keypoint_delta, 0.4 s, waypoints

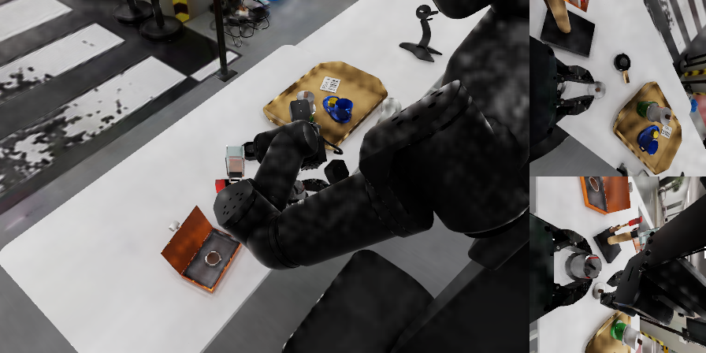R 88 862 617, -66 50 55, 64 0 77, 56. L 87 840 705, -8 86 50, 99 -1 17, 29. Camera 918, 0 79 62, 100 0 0

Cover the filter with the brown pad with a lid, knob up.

R500500500526500531474500469 L496548535501501500492500498
